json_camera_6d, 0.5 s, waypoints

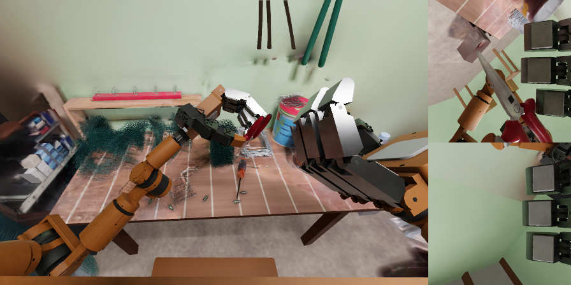R 185 -59 302, -38 -87 33, 66 0 75, 38, tips -135 -54 130, -138 -98 128, -115 -126 128, -93 -151 115. L 81 -15 434, 61 76 -25, 60 -24 76, 41, tips -130 59 130, -148 119 125, -109 132 126, -84 155 114. Base. Head 0 43. Camera 627, 0 -73 -68
{"right": {"position": [0.185, -0.059, 0.302], "rotation": [0.649, -0.499, -0.574, 0.662, -0.002, 0.749], "gripper": 0.038, "thumb": [-0.135, -0.054, 0.130], "index": [-0.138, -0.098, 0.128], "middle": [-0.115, -0.126, 0.128], "ring": [-0.093, -0.151, 0.115]}, "left": {"position": [0.081, -0.015, 0.434], "rotation": [-0.518, 0.609, 0.601, 0.604, -0.237, 0.761], "gripper": 0.041, "thumb": [-0.130, 0.059, 0.130], "index": [-0.148, 0.119, 0.125], "middle": [-0.109, 0.132, 0.126], "ring": [-0.084, 0.155, 0.114]}, "base": [0.000, 0.000, 0.000], "head": [0.000, 0.750]}

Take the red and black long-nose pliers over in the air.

{"right": {"position": [0.185, -0.059, 0.302], "rotation": [0.645, -0.500, -0.577, 0.667, 0.000, 0.745], "gripper": 0.038, "thumb": [-0.135, -0.053, 0.130], "index": [-0.138, -0.098, 0.128], "middle": [-0.115, -0.126, 0.128], "ring": [-0.093, -0.151, 0.115]}, "left": {"position": [0.016, -0.114, 0.580], "rotation": [-0.736, 0.586, 0.338, -0.038, -0.535, 0.844], "gripper": 0.039, "thumb": [-0.131, 0.058, 0.131], "index": [-0.148, 0.119, 0.125], "middle": [-0.109, 0.132, 0.126], "ring": [-0.084, 0.155, 0.114]}, "base": [0.000, 0.000, 0.000], "head": [0.000, 0.747]}
